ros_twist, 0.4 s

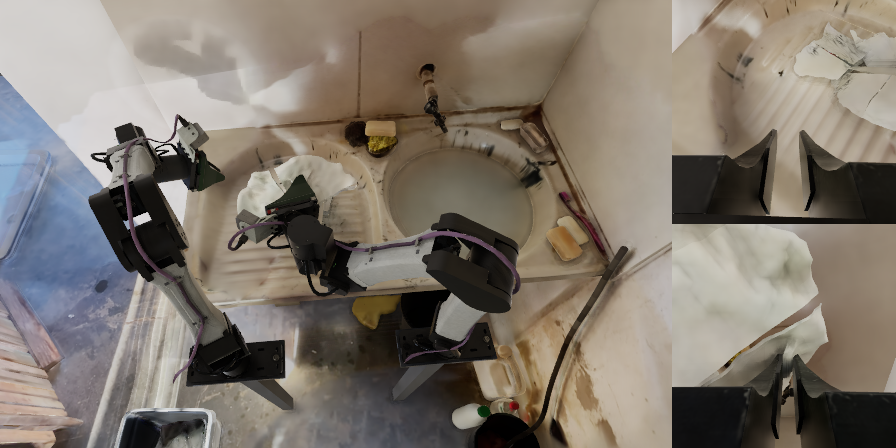R 301 62 240, 96 29 -1, 5 -12 99, 9. L 430 267 132, 46 -77 -45, -85 -53 4, 21. Camera -184 13 894, 50 -3 -86, -8 -100 -2

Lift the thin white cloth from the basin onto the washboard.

right_twist: {linear: {x: 0.000, y: 0.000, z: 0.001}, angular: {x: 0.00, y: 0.00, z: 0.00}}
right_gripper: {position: 0.000}
left_twist: {linear: {x: 0.036, y: -0.056, z: -0.072}, angular: {x: 0.08, y: 0.03, z: -0.23}}
left_gripper: {position: 0.009}
